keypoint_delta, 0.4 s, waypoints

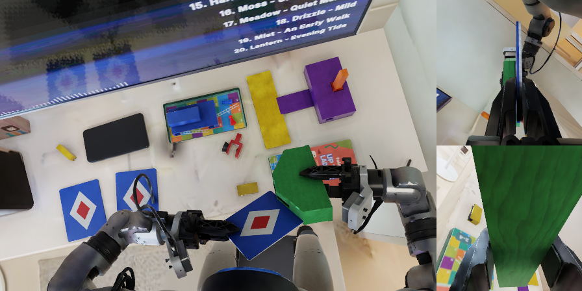R 78 739 68, -99 15 4, -9 -77 63, 35. L -53 698 -22, 99 -16 -4, 10 78 -61, 4. Camera 850, -11 98 18, 99 12 0

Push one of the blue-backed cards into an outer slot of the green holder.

R500500500497473522504528477 L510504507500497505501504500
